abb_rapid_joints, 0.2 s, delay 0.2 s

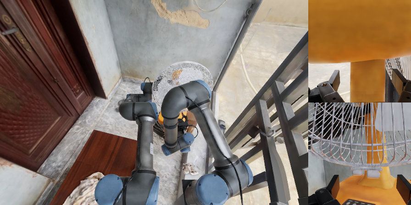R joints -64 -153 -128 -70 -71 179, 604 -163 159, 99 11 13, 12 -99 -5, 82. L joints -90 -180 -37 -8 -14 41, 764 -181 295, -17 -97 17, -98 18 4, 77. Camera -103 27 1153, 63 0 -77, 0 -100 0
T_ROB_R: MoveAbsJ [-64.3,-153.4,-128.1,-70.3,-71.3,179.1], vmax, fine, tool0;
T_ROB_R: g_MoveTo 81.9;
T_ROB_L: MoveAbsJ [-89.5,-180.3,-36.8,-8.0,-13.8,40.8], vmax, fine, tool0;
T_ROB_L: g_MoveTo 77.4;

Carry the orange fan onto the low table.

T_ROB_R: MoveAbsJ [-65.6,-152.3,-125.3,-74.1,-72.5,179.4], vmax, fine, tool0;
T_ROB_R: g_MoveTo 82.2;
T_ROB_L: MoveAbsJ [-91.0,-178.1,-40.2,-11.1,-12.9,45.5], vmax, fine, tool0;
T_ROB_L: g_MoveTo 77.2;
